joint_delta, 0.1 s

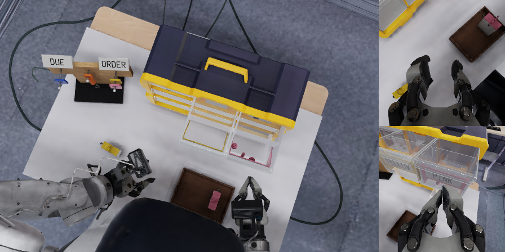R joints -57 -25 -11 -127 -36 57 -33, 293 -132 265, 91 36 -20, 38 -92 9, 0. L joints 82 -31 -20 -118 57 23 -11, 221 127 123, 53 -48 -70, -67 -74 1, 38. Camera 204 -8 1376, 14 5 -99, 36 -93 0

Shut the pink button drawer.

R390448617525494502534500 L536524485489468552533501
